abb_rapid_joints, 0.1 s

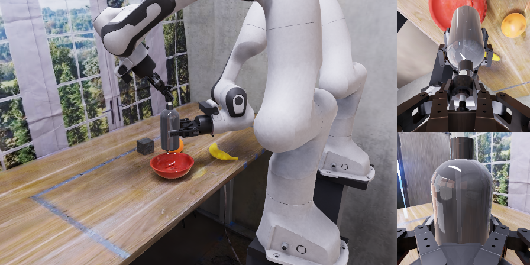R joints -7 25 31 -142 148 113 133, 500 105 171, 61 79 -5, 79 -61 0, 65. L joints -8 10 6 -108 -30 93 -91, 496 106 301, -38 -46 -80, 79 -62 -2, 28. Camera -187 913 569, 53 -77 -36, -82 -57 0
T_ROB_R: MoveAbsJ [-6.8,25.0,30.6,-141.7,147.8,112.9,133.3], vmax, fine, tool0;
T_ROB_R: g_MoveTo 64.9;
T_ROB_L: MoveAbsJ [-8.4,10.2,6.1,-107.8,-29.6,92.9,-91.5], vmax, fine, tool0;
T_ROB_L: g_MoveTo 28.5;

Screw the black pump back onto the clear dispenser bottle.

T_ROB_R: MoveAbsJ [-6.8,25.0,30.6,-141.7,147.9,112.8,133.2], vmax, fine, tool0;
T_ROB_R: g_MoveTo 25.1;
T_ROB_L: MoveAbsJ [-8.2,12.4,5.9,-108.1,-30.8,94.4,-90.3], vmax, fine, tool0;
T_ROB_L: g_MoveTo 0.3;
